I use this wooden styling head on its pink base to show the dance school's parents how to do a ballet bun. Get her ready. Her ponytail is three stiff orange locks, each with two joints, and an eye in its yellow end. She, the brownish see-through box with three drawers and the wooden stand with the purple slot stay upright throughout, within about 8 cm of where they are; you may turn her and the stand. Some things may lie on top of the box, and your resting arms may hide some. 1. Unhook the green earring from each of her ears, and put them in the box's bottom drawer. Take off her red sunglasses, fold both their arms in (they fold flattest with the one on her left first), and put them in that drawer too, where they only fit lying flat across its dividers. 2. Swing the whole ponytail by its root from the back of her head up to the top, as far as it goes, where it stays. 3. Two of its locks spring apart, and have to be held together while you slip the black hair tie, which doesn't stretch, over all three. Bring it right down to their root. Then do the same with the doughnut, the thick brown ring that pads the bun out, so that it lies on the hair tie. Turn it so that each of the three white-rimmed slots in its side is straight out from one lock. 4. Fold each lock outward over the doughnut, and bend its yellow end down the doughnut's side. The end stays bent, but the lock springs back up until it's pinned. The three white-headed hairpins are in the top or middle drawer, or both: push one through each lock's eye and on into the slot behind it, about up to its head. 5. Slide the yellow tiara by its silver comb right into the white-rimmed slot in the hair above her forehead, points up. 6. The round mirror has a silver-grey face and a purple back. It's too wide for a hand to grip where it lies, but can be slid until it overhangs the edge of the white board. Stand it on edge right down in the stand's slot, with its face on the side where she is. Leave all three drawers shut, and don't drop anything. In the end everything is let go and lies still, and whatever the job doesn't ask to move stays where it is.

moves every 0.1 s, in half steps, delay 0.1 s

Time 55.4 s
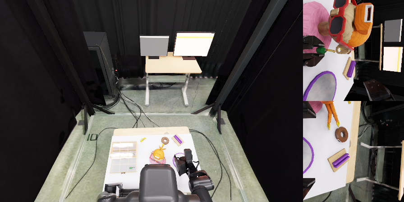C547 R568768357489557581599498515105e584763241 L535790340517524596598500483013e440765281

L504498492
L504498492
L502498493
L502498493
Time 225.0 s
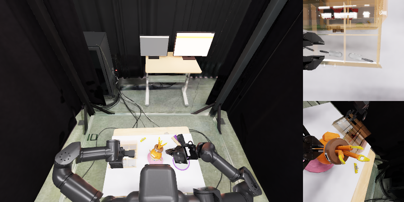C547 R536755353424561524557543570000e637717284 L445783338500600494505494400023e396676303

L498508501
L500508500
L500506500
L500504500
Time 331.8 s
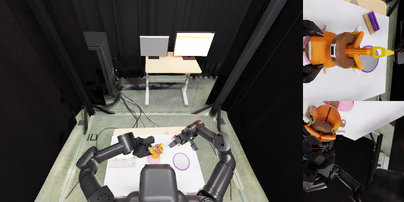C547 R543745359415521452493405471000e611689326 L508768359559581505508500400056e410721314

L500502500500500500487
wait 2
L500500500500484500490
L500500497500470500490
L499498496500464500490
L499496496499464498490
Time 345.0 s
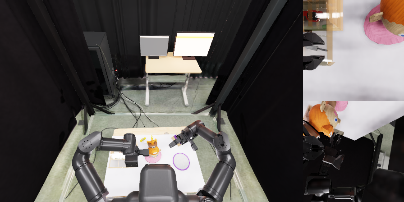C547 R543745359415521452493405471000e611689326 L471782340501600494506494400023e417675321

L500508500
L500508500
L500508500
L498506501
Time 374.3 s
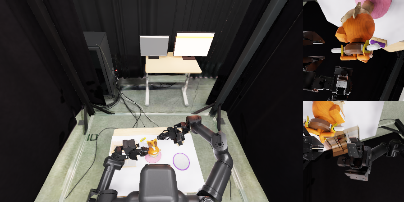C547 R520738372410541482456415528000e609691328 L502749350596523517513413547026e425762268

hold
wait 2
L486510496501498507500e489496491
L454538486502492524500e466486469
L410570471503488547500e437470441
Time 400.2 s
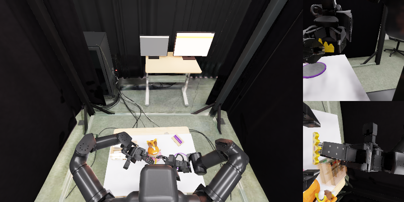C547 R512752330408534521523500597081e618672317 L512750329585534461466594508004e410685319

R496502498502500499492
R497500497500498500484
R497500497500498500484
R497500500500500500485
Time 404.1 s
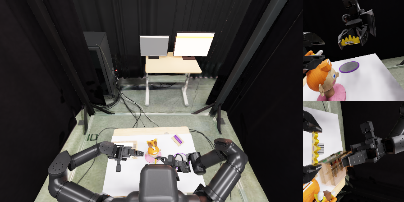C547 R511752330409535521523500597063e617672318 L492747344596527503473594523022e388691292

L482504513512482493500
L480504514514480491500
L481506511512482493500
L485504510512484493500
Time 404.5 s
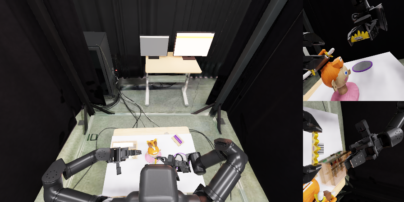C547 R511752330409535521523500597063e617672318 L488748348596521519474592529022e384695284

L486502512512484493500
L486506509509484495500
L487504506507488496500
L488504507507490496500
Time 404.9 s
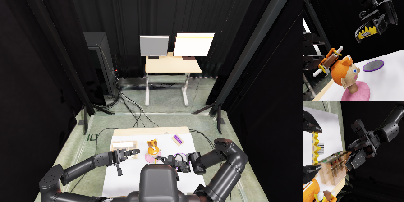C547 R511752330409535521523500597063e617672318 L485748351594515532475591533022e383698278

L488504507509490495500
L491504505507490496500
L493504504505490496500
L493504504505492496500
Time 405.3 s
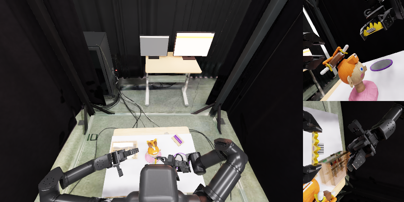C547 R511752330409535521523500597063e617672318 L483748353592510538475589537022e382699276

L491504502505492496500
L494504502503494497500
L496502501503496497500
L496502501504496499500
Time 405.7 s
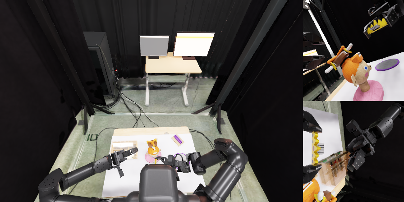C547 R511752330409535521523500597063e617672318 L481749355589506544475589539022e382700275

L496502501504496499500
L496502501502496499500
L496502501502496499500
L496502501503496497500
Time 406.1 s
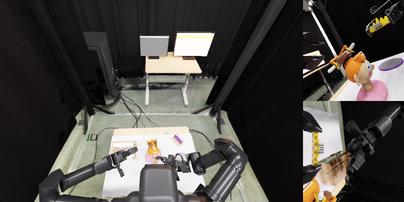C547 R511752330409535521523500597063e617672318 L480749356588504547474588540022e382700274

L496504501503496497500
L497504500502496499500
L498502501502496499500
L498502501503496500500
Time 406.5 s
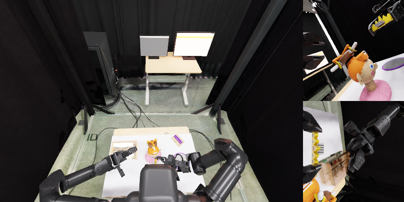C547 R511752330409535521523500597063e617672318 L479749356586502550474587541022e382701274

L497504500504496499500
L497504500
L497504500502496499500
hold
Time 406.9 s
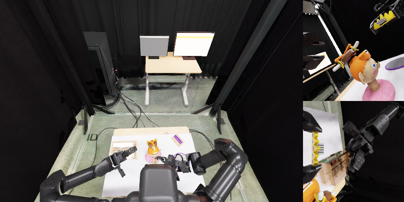C547 R511752330409535521523500597063e617672318 L478749357585500552474587542022e382701274

L502502496
hold
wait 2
R502506509496512495490
R504512517491526489490
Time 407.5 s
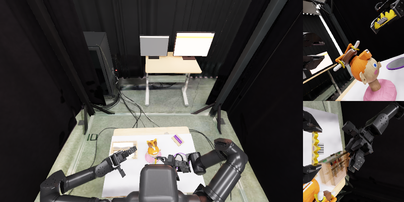C547 R511753330409535523525500597063e617672318 L478749357584500554473586543022e382701274

R503512516488530489490
R500508513488528489490
R503510513488528489490
R500508513488528489490
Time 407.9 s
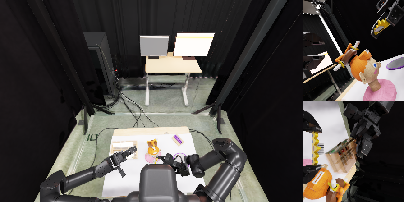C547 R513756335420545539546505589063e615671319 L478749357584500554473586543022e382701274

R502510514488530489490
R500510513488528489490
R499512511487528488490
R499510511488528489490
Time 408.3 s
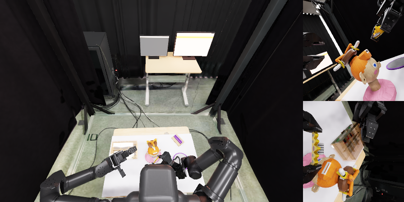C547 R514759339435556551566507575063e611670322 L478749357584500554473586543022e382701274

R497508513488528489490
R499510514488530489490
R496508514489528491490
R497510513489528491490
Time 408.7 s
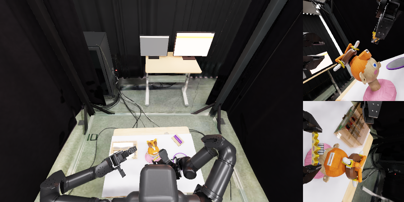C547 R516761343454566559582506557063e604671327 L478749357584500554473586543022e382701274

R497508513489526491490
R495506512491522492490
R495504512495518494490
R497504513495516494490
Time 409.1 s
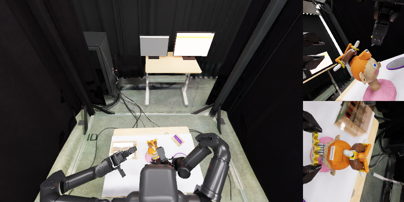C547 R517764345470574561591503541063e598672330 L478749357584500554473586543022e382701274

R499506511492518494490
R499504514495518494490
R495502509497512497490
R495502504
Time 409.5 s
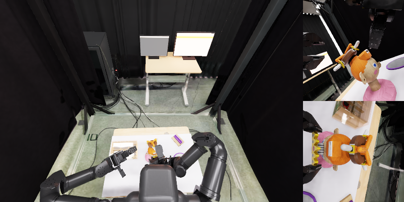C547 R517765347481577561595500530063e594673332 L478749357584500554473586543022e382701274

hold
hold
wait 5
R498500510
R494500518
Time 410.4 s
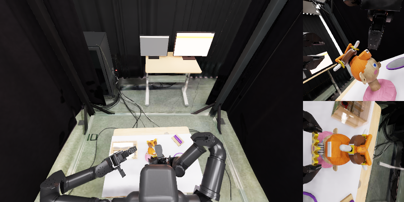C547 R517765348482578560596500528063e593674333 L478749357584500554473586543022e382701274

R494498515
R496498514
R495502512
R498500510
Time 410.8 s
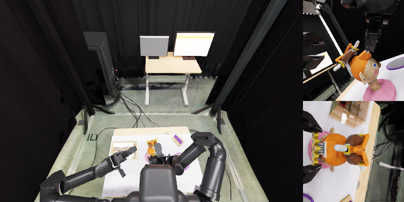C547 R516766350482578560596500528063e593673333 L478749357584500554473586543022e382701274

R498500510
R497502513
R496500511
R496500511
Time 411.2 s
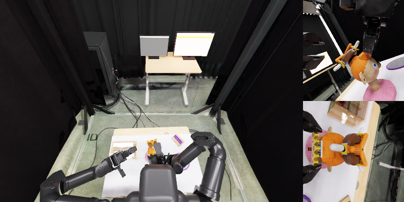C547 R516766352483578560596500528063e592673333 L478749357584500554473586543022e382701274

R495500512
R496500511
R497498505
R497498503
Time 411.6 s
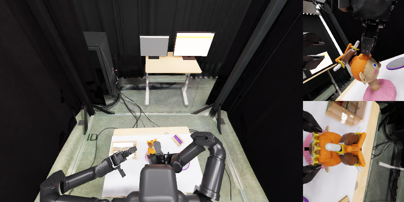C547 R515766354483578560596500528063e592673333 L478749357584500554473586543022e382701274

hold
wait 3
R498498501500500500517
R500498503500500500517
R500500500500500500514
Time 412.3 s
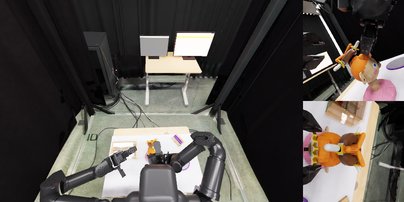C547 R515766354482578561596500528070e592673333 L478749357584500554473586543022e382701274

R503502497499500498505
R503502497
hold
hold
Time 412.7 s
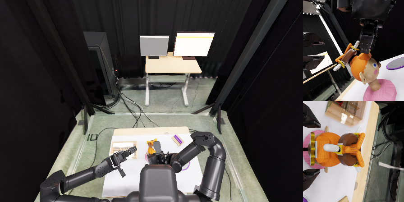C547 R515766354482578560596500528079e592673333 L478749357584500554473586543022e382701274

R508470475
R514438452
R507450465
R499478490
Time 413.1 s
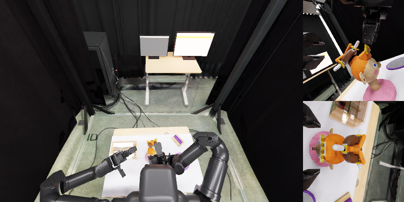C547 R516760349483578560596499528079e595669331 L478749357584500554473586543022e382701274

hold
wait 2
R514512501497486497500
R528528502495470494500
R545536510494468490492
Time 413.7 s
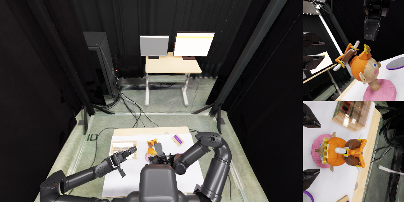C547 R517760347478579557593500537079e598667328 L478749357584500554473586543022e382701274

R547534513495468488492
R544532512497468490490
R544534512495468488494
R543534511495466488493
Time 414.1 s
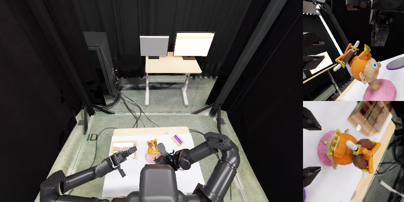C547 R524767348469583546580496559070e604662323 L478749357584500554473586543022e382701274

R544534512497466490495
R546536511494468490493
R545536510494468490494
R543536511497466490492
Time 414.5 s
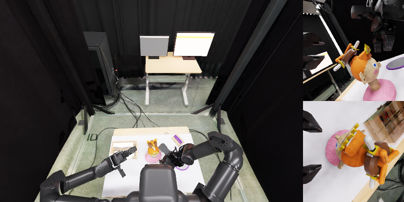C547 R531774348464587534562495578063e606660320 L478749357584500554473586543022e382701274

R543538508495466488494
R545538507495466488493
R542538506495466488495
R544540505493466488493
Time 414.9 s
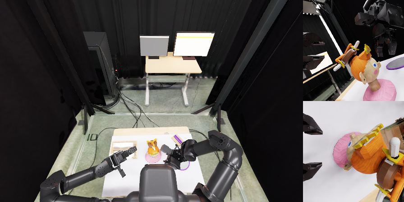C547 R538781349462590521539495592054e605659321 L478749357584500554473586543022e382701274

R544540505494466490495
R541536505495468488492
R534532503495474491494
R527526504496480493500
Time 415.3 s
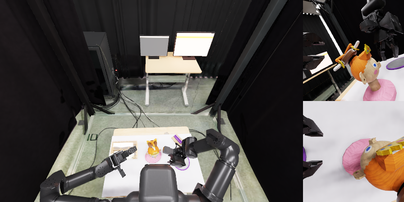C547 R545787349465593508515497599047e602661323 L478749357584500554473586543022e382701274

R520516502499490496500
R513514500497490497495
R513514500497488497495
R515514503499488496500
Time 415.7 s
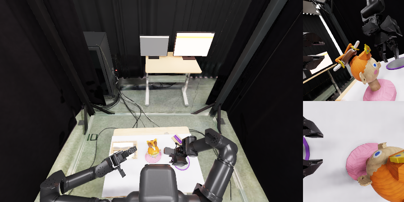C547 R549790350466594504505498600042e601662325 L478749357584500554473586543022e382701274

R516514500497490497500
R513514500497490497500
R513514500497490497500
R511510501497492497500
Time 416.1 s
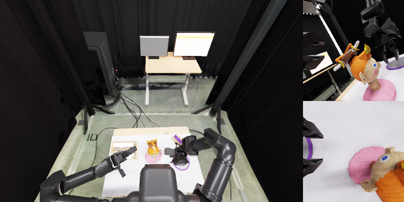C547 R551792350468595500498499600040e600663326 L478749357584500554473586543022e382701274

R508508501
R504504499
R503502497
hold
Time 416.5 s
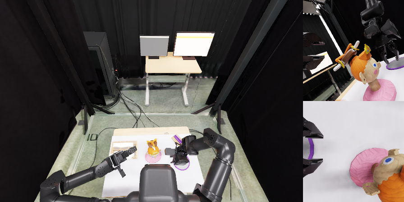C547 R552793350469595498495500600040e600665327 L478749357584500554473586543022e382701274

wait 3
R500532500
R501560502
R500552497
R503530497
R507520502
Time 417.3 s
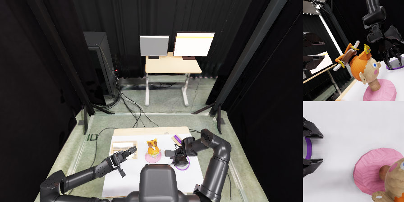C547 R552802350469595498495500600040e599670329 L478749357584500554473586543022e382701274

R521512503
R535506502
R541502502
R541500505
